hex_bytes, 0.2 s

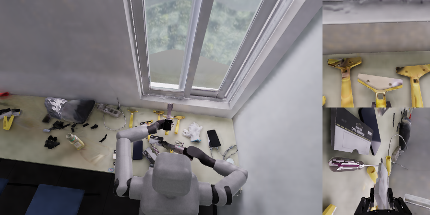R 7 1234 460, -81 39 43, -35 -92 18, 25. L 71 1269 669, 6 83 55, 99 0 -12, 21. Camera 1328, 1 84 54, 100 -1 0

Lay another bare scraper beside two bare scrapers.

8A786286C7EE84F7CFADF7D180484081E7F97E6FFF
